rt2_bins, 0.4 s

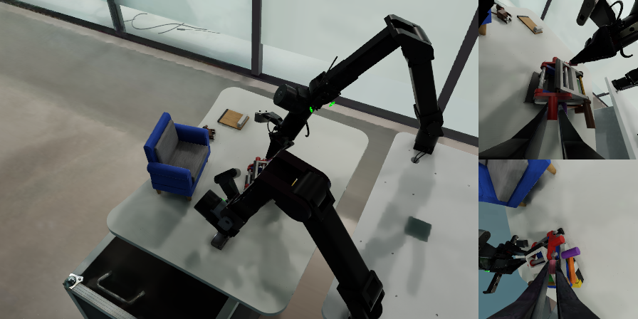R 383 -22 97, 32 50 -80, -12 -82 -56, 10. L 377 98 67, 6 -92 -39, -74 -30 60, 15. Camera 58 757 1024, 32 -58 -75, -88 -48 0

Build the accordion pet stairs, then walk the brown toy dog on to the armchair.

0 130 129 126 128 128 128 255 128 128 128 128 128 128 255
